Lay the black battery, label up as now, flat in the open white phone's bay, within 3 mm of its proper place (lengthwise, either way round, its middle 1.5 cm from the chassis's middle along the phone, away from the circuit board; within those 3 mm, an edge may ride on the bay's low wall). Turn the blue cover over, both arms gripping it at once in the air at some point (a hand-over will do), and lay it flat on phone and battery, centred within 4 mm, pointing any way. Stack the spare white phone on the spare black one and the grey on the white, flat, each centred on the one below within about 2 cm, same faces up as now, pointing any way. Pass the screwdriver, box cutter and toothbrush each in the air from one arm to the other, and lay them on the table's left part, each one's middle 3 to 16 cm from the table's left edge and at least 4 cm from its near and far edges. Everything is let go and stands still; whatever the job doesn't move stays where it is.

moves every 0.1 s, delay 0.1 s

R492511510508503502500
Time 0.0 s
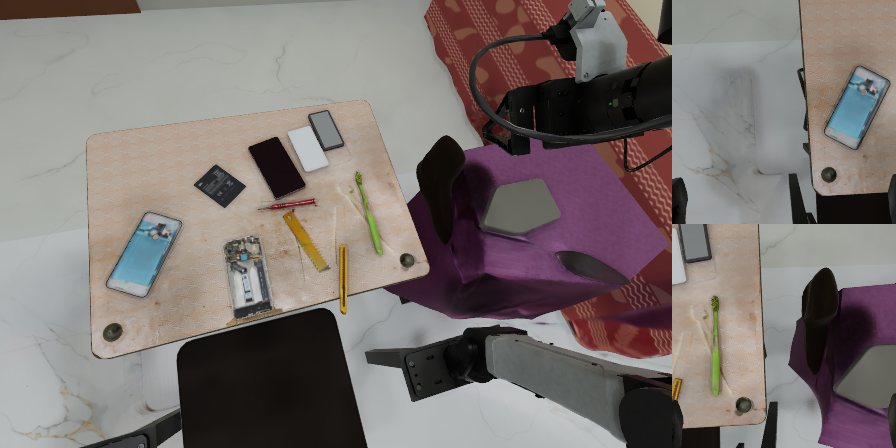C567 R567575322489588547597500523098 L398576275490589545597500523098

R484522519516506503500
R473536516521507505460
R466535516526508507460
R464534513527509509460
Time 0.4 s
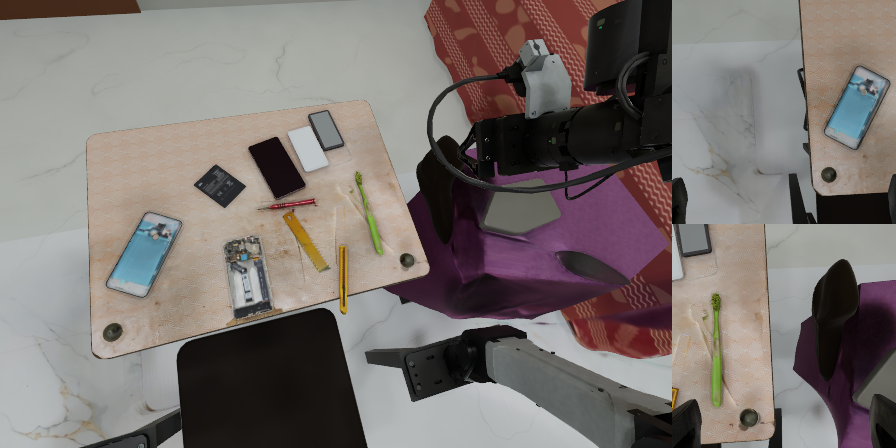C567 R561590321488586550597500522070 L398576275490589545597500523098

R463533512527509511480
R462533512526510512489
R462532511525510513500
R462532509522509513500
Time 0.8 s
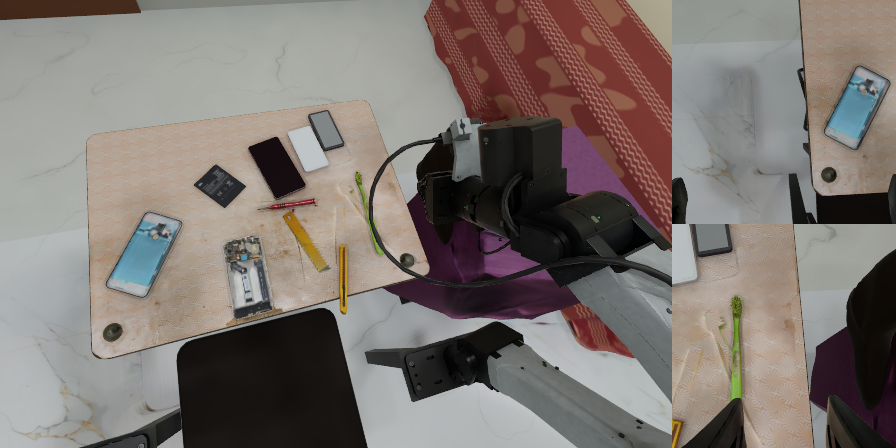C567 R549611317485577562598501522040 L398576275490589545597500523098

R463533508520508513500
R468530507517506511500
R472528506514505510500
R482523506511504508500
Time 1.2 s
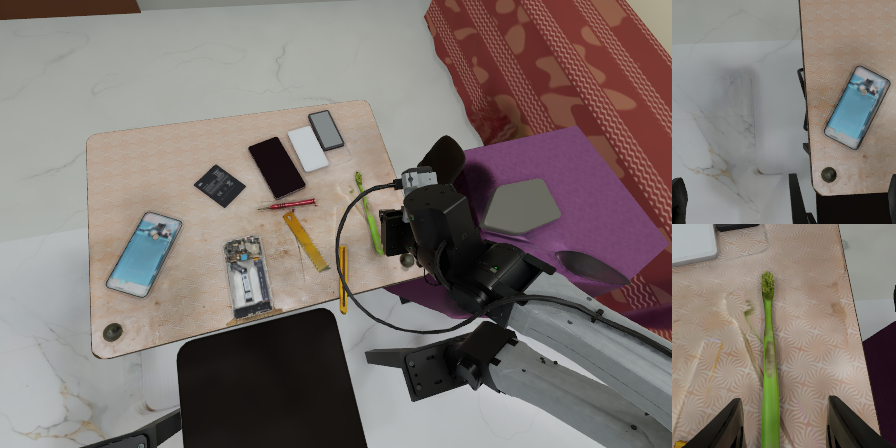C567 R539630314483571569598502522040 L398576275490589545597500523098

R488520506508503506500
R495515505505502503500
R497512503502501501500
R497503502501500501500
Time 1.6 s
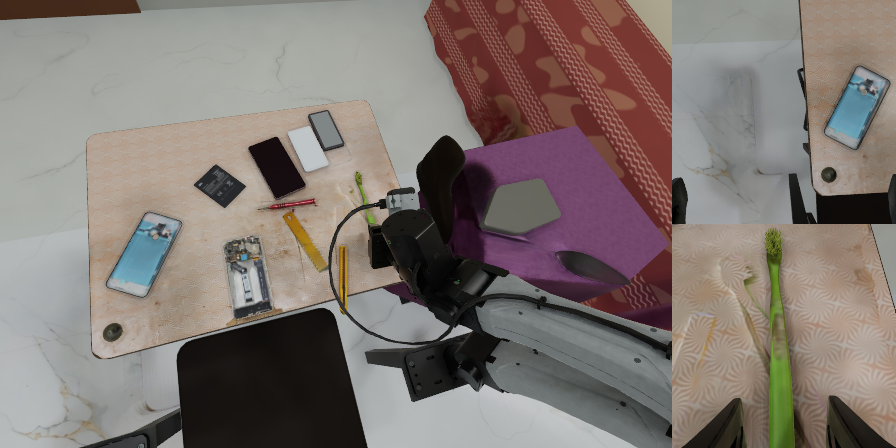C567 R538642312484570569598502521040 L398576275490589545597500523098

R497498500500499500500
R497495501
R497495501
R496494501
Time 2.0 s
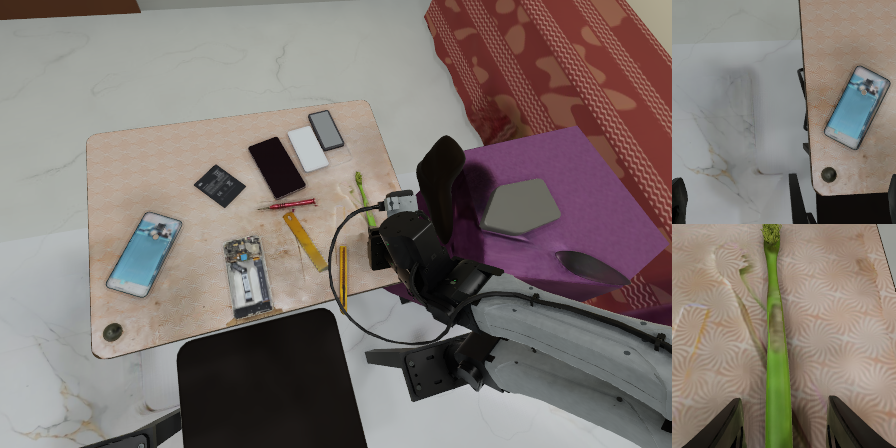C567 R538643312485571568598501521040 L398576275490589545597500523098

R495494502
R495494502
R495493502
R495493502
R495493502
R495493502
R495493502502499502500
R495493502502499502500
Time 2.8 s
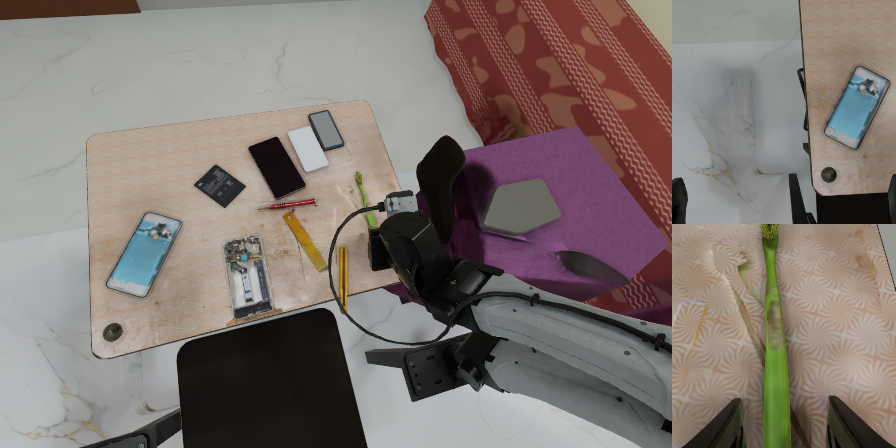C567 R538644312485572568598501521040 L398576275490589545597500523098

R496494503
R496495502
R496495502
R496495502
R496495502
R496495502
R496495502
R496495502
R497496503
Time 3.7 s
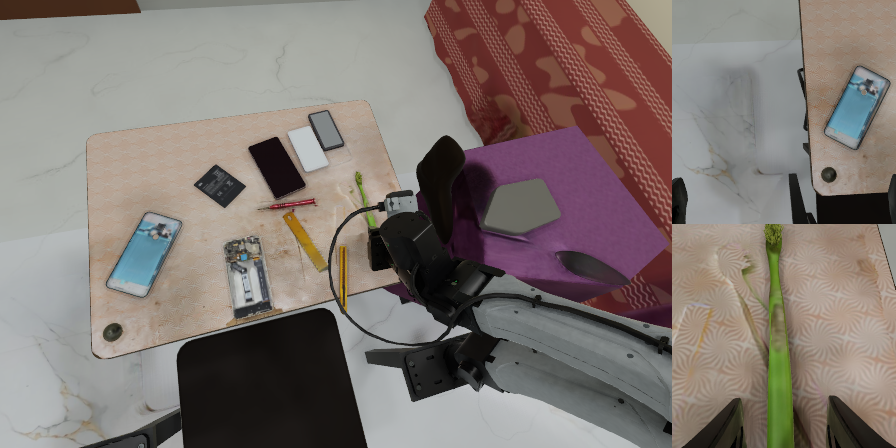C567 R538643312484571569598501522040 L398576275490589545597500523098

R498497502
R498498501
R499498502
R499498502
R499498502
R499498502
R499498502
R499498502
R499498501
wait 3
R497503505504500503500
R493507508507500505500
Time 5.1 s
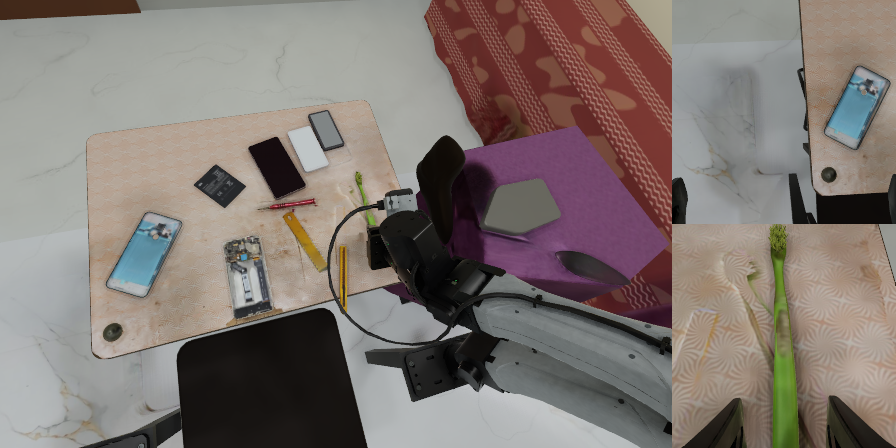C567 R537642312483570569598503522040 L398576275490589545597500523098

R496515506505500504500
R502524501
R504521498501500499500
R505519497500501499500
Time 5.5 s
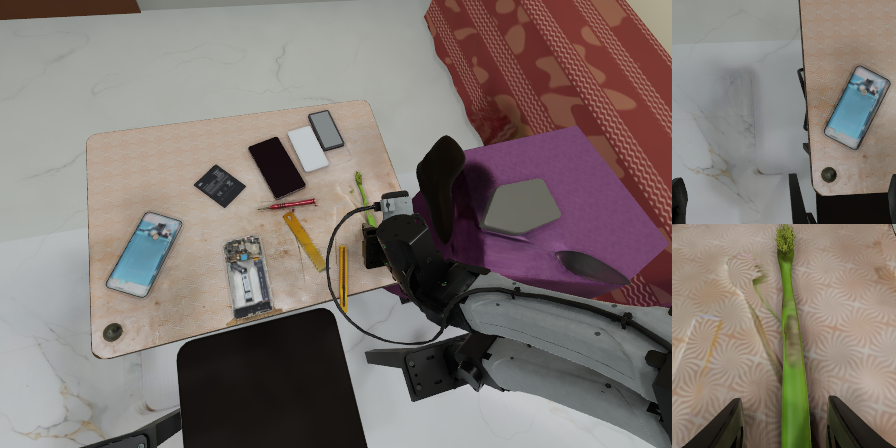C567 R535646314481567571597505522040 L398576275490589545597500523098

R506516496499501498500
R508516494498501497500
R508513494497500497500
R507510493497500497500
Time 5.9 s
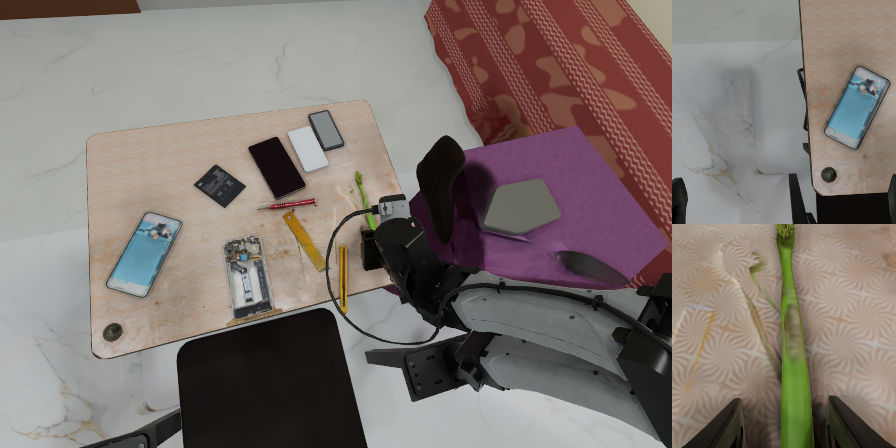C567 R535649314481568571597504522040 L398576275490589545597500523098

R507509494497500497460
R507509494497500497460
R507509494497500497482
R507509494497500497488
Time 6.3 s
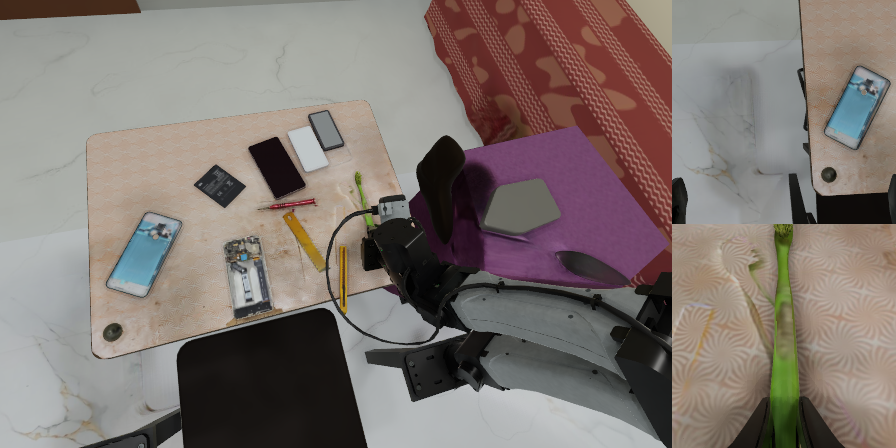C567 R535649314481568571597504522013 L398576275490589545597500523098

R507509494497500497488
R507509494497500497488
R513502485491498492490 L515504515506514500500
R518495476486496486490 L530508531511528500500
R500470483490486490490 L548520543513542498500
R477448495497478497490 L558525551515550496500
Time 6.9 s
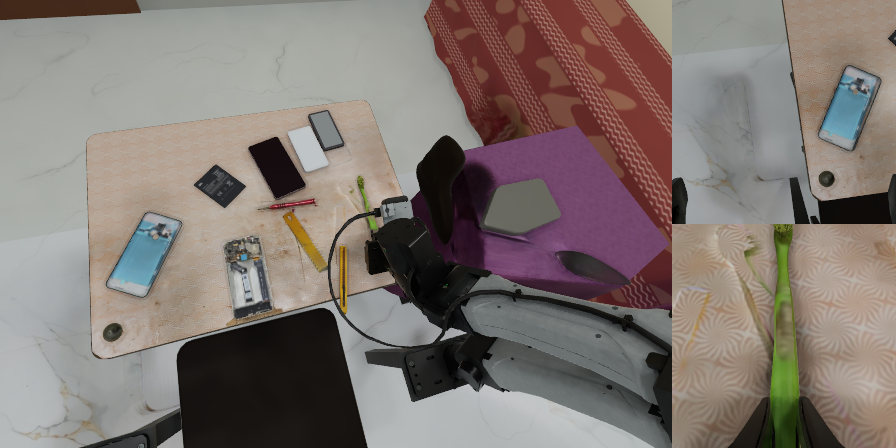C567 R537646311482572567597501525013 L402579279496587548599498510098

R449449507504465504490 L562527549515552495460
R431459513509455507490 L563527547515553495460
R431480509508451504490 L564527543515552494471
R433485507507450504490 L564527539514552494492
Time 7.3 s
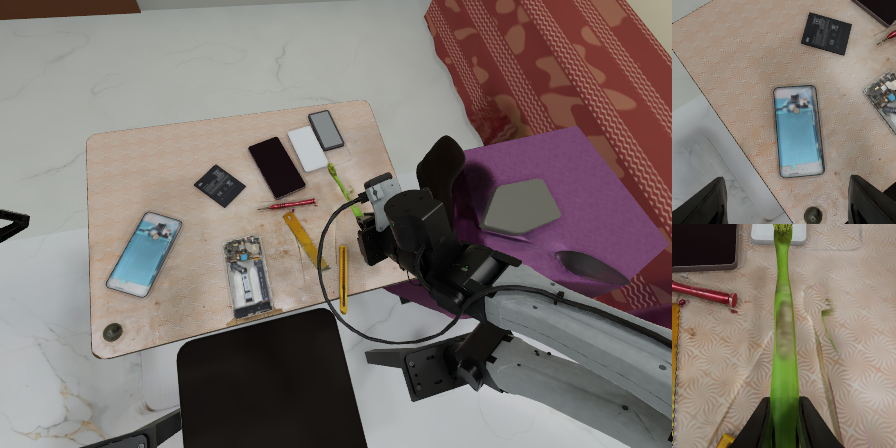C567 R523635312459572556582502558013 L422592293530582549590494456056

R437482505506452505490 L564526537514552493500
R440481504505453506490 L564524535514552493500
R445485502504456505490 L563525530512551491500
R451490500502459504490 L562522526511551490500
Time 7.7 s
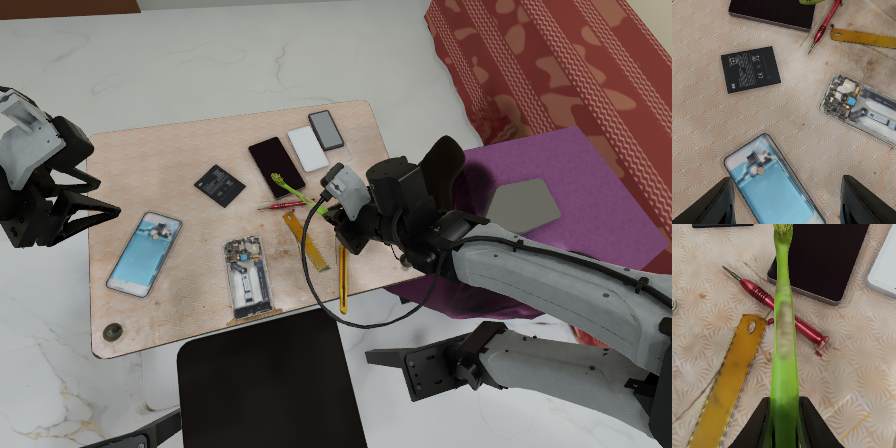C567 R509634314440572536554503584013 L438603302552578535562493422052

R458493499501465503490 L561522523509550489500
R464494499500470502490 L560524518506550489500
R471495500500476502490 L557528517504545490500
R476496500499480502490 L554532517503541490500
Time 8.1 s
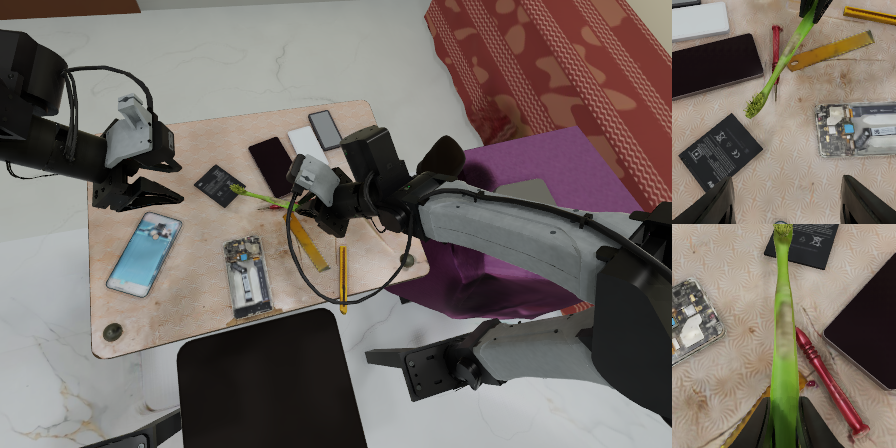C567 R495633316431571513522504597013 L458614316569572507512499401052

R482498501499486502490 L548536514502529492500
R486498501499490502490 L543539513502518493500
R491496503501496502490 L534537500498508495500
R495493506502500502490 L527532498497501496500
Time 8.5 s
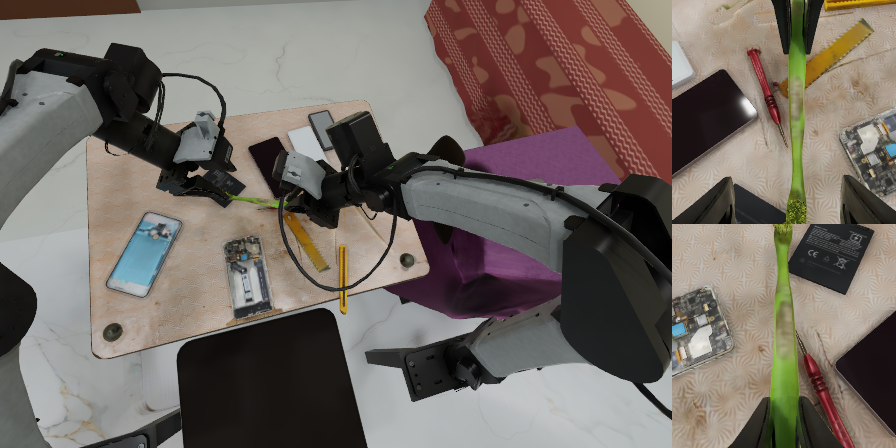C567 R492634316430571506513504599013 L470627322570571493489502401052

R496493506 L519521493496499496500
R496493506 L514513491494499497500
R496493505 L508499495497499497500
R495493505 L504492498499500498500
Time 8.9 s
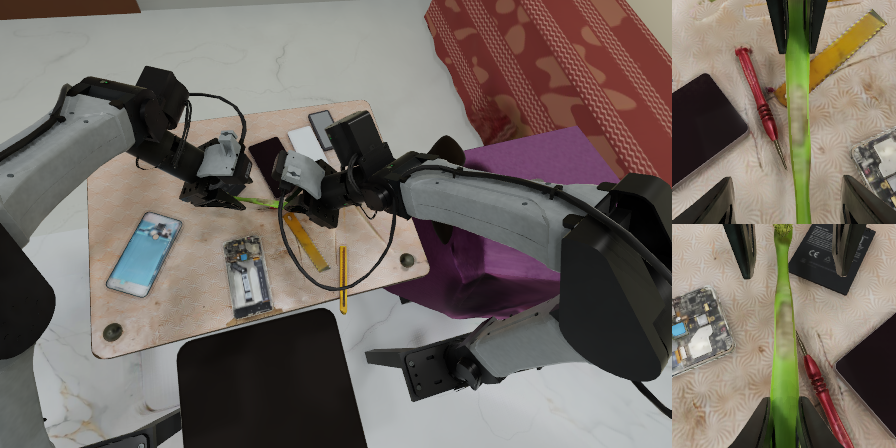C567 R492634316430571506512504599013 L475634321570571492488502401052

R496493505 L502492497
R496493506 L502492496
R496493506 L502492496
R496493505 L502492496
R496493505 L502492496
R496493505 L502492496
R496493506 L502493496
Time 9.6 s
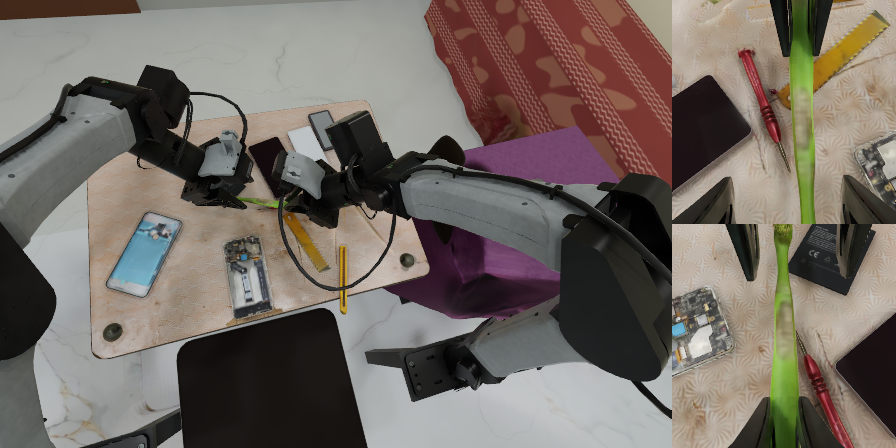C567 R492634316430571506512504599013 L475634321570571493488502401052

R496493505 L502493496
R496493505 L502493496
R495493505 L502493496
R496493505 L502493496
R496493506 L502493496
R496493506 L502493496
R496493505 L502493496
R496493505 L502493497
R496493505 L502493498
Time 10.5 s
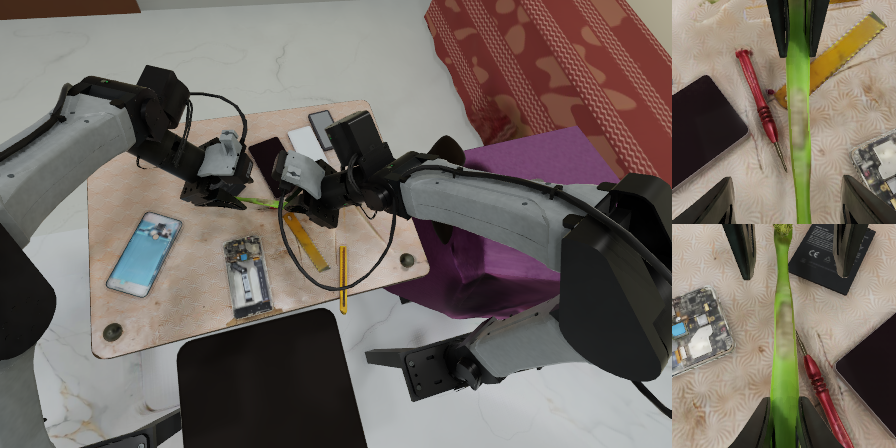C567 R492634316430571506512504599013 L475634321570571492488501401052

R496493505 L502495498
R496493505 L502495499
R496493505 L502496499
R496494505 L502496499
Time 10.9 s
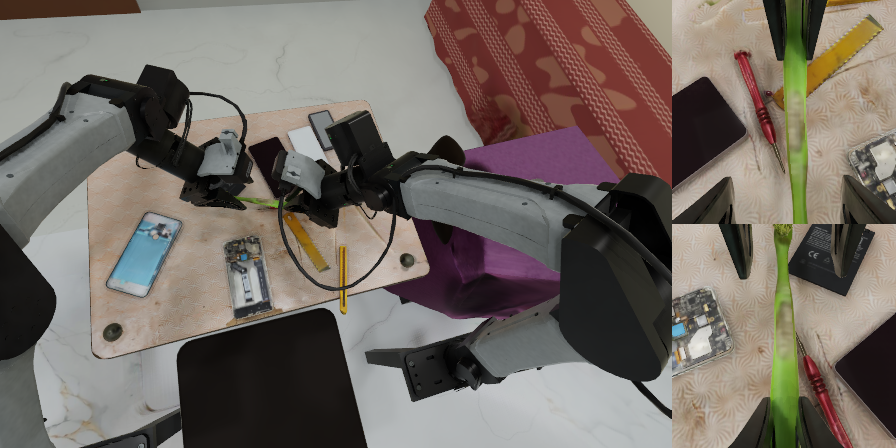C567 R492633317430571506512504599013 L475633321570570491488500401052

R497495504 L502496499
R498497503 L502496499
L502496499
L502496499
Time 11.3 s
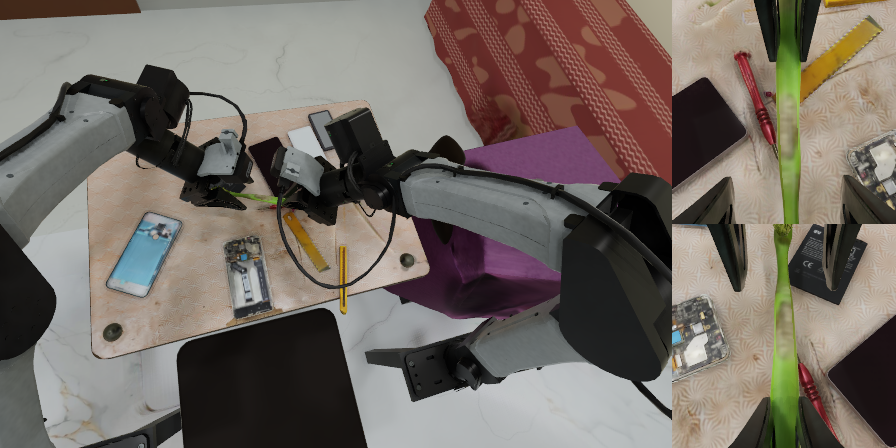C567 R491632318429570507512502599013 L475633320571570491488500401052

L501497499
L501497500
L500498500
hold
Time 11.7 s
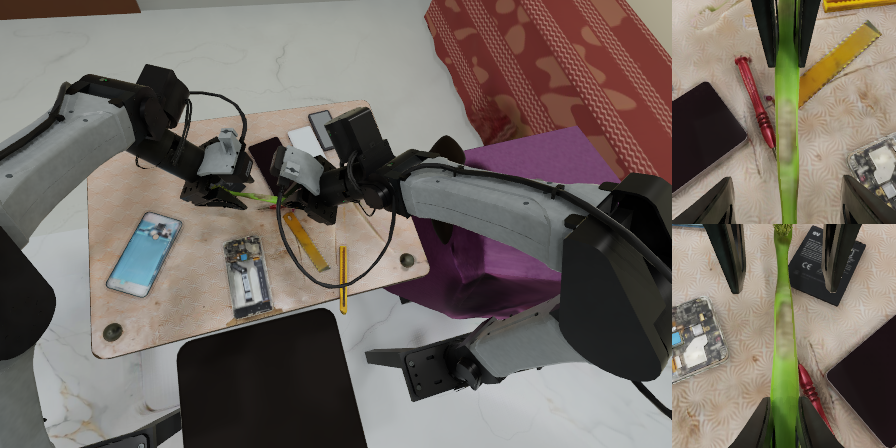C567 R491632318429570508513502599013 L475633320572569491488500401052

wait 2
L500499500500500500460
R500500500 L500500500500500500460
L500500500500500500465
L500500501500500500487
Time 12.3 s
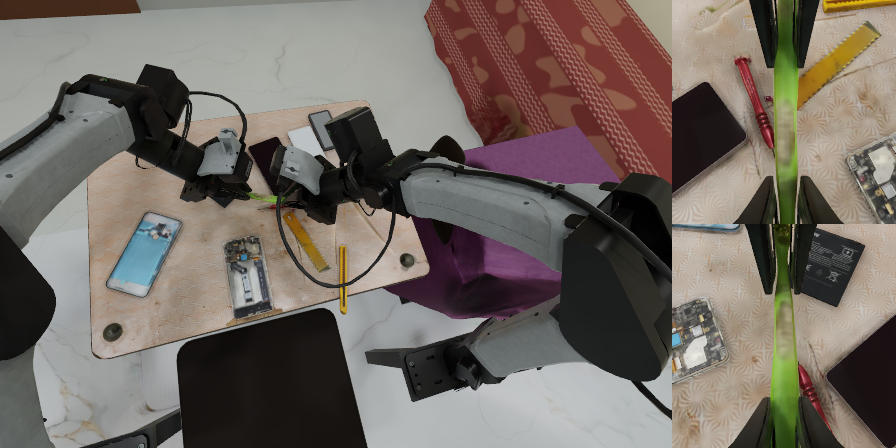C567 R491632318429570508513502599013 L475633320572569491488500401012

L500500501500500500490
L500500501500500500490
L500500501500500500490
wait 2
R500500499500500500526
R501501499500500500526
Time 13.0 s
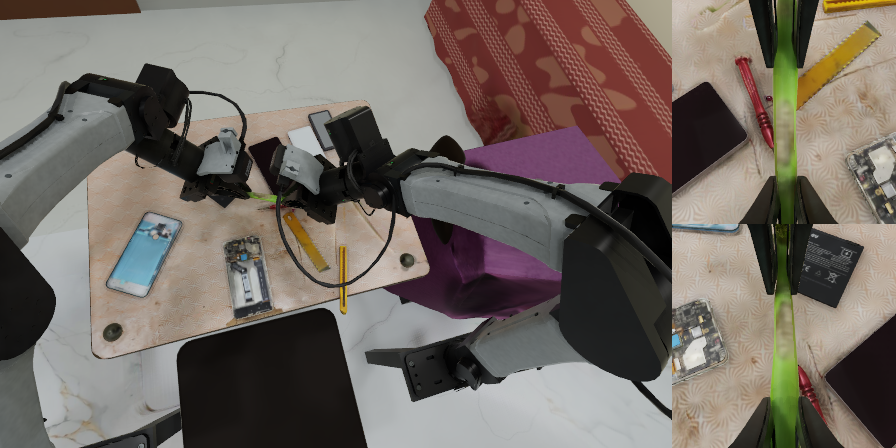C567 R491632318429570508513502599017 L475632321571569491488500401010

R501501499500500500521
L500502499
L500503499
R501501499 L500503499
R518494494497504498500 L482499505501496498490
R534486490494508496500 L465496511503492496490
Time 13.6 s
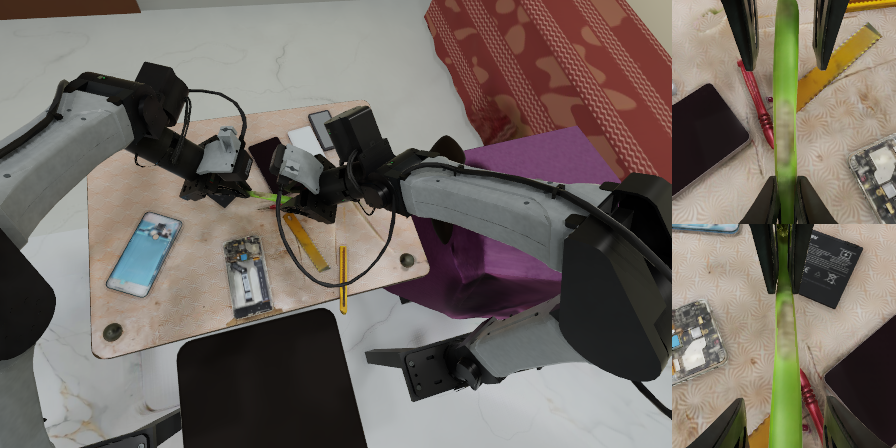C567 R491631318429570508513502599037 L475632321572569492488501401010

R546482487496527498500 L442497521506477495490
R549483486499544501500 L424498530509464495490
R545498478499555502500 L419495529510456496490
R537505479500561504500 L422489532511453496490
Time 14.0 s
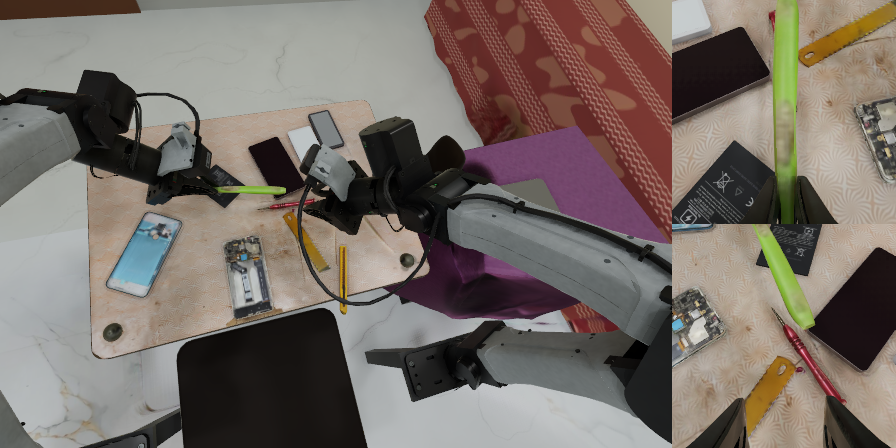C567 R505625312435570529543502590037 L454633323574566514518501402010

R539512477501563502500 L427489528510455496490
R547515475501564500500 L427491525508456497490
R551511475504563500500 L433498522507461499490
R555510474505562499500 L439502518506466500490
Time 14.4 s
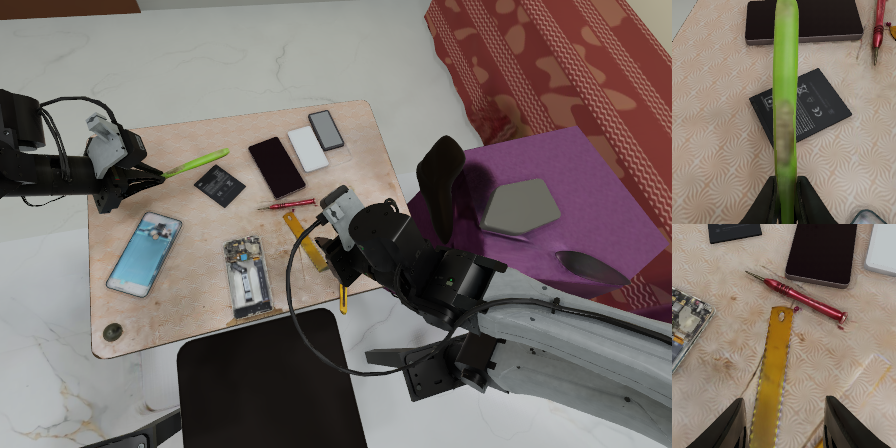C567 R511628298455570556580503560037 L432631327564562546557503418010

R553509473506557499500 L458523511502477501490
R551505473508553499500 L473541505499485502490
R538503477508545501500 L487542500497492502490
R528505479507539502500 L494543496495496501490
